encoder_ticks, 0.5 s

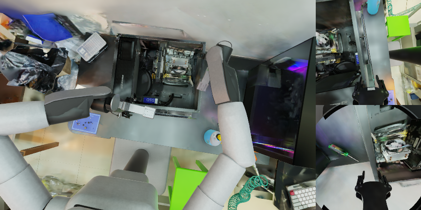R joints 89 26 -103 -39 -40 -55 40, 653 -267 172, 34 -1 -94, 17 98 5, 50. L joints -109 32 120 -109 -63 48 -35, 354 47 170, -1 -18 -98, -100 8 0, 55. Camera 338 -84 1028, 6 1 -100, 16 -99 0
3063,2347,881,1600,1590,1423,2500,50,802,2413,3418,812,1334,2590,1647,55

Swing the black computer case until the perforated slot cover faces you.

3086,2507,886,1339,1712,1534,2676,49,761,2451,3468,777,1409,2532,1584,53
